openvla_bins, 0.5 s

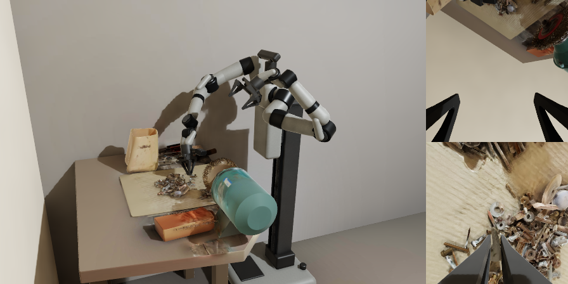R -113 147 1797, 12 99 -5, -64 4 -77, 12. L 104 -177 1611, -75 66 -3, 59 64 -49, 89. Camera 806, 0 -94 -34

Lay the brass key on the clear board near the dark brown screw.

173 117 160 159 120 121 0 128 128 128 128 128 128 253
